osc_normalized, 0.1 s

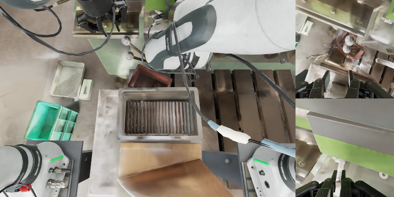R 573 -26 201, 69 24 -68, 35 -94 2, 13. L 410 151 311, 16 -4 -99, 35 -93 10, 40. Camera 62 23 723, 29 2 -96, 1 -100 -2

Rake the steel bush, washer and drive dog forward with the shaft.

[0.000, 0.000, 0.000, 0.000, 0.000, 0.000, 0.99, 0.000, 0.000, 0.000, 0.000, 0.000, 0.000, 0.10]
